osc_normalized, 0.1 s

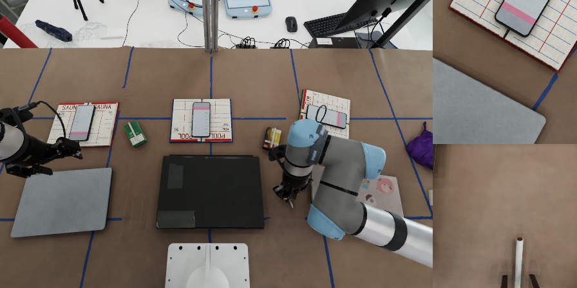R 271 -286 22, -43 -16 -89, 34 -94 0, 26. L 362 431 151, -1 0 -100, 52 -85 0, 87. Camera 226 -17 691, 35 -1 -94, -1 -100 1

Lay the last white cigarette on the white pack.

[0.001, 0.001, -0.005, 0.000, 0.000, 0.000, 0.41, 0.001, 0.002, -0.001, 0.000, 0.000, 0.000, -1.00]
